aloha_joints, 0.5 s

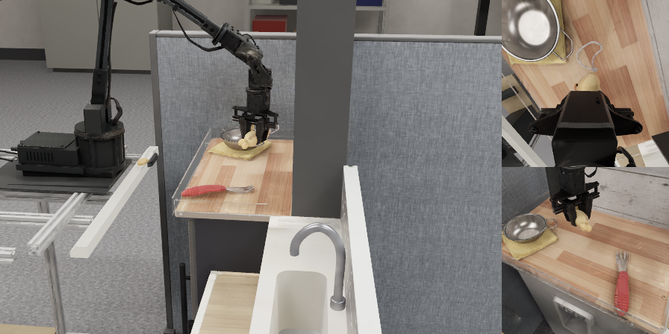R joints 9 9 25 3 56 -59, 299 47 73, -2 0 -100, 91 -42 -2, 19. Camera 410 -1089 463, -10 92 -37, 99 10 0
[0.150, 0.153, 0.428, 0.049, 0.970, -1.029, 0.37]

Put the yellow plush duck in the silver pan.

[0.369, 0.120, 0.476, 0.042, 0.928, -0.723, 0.24]
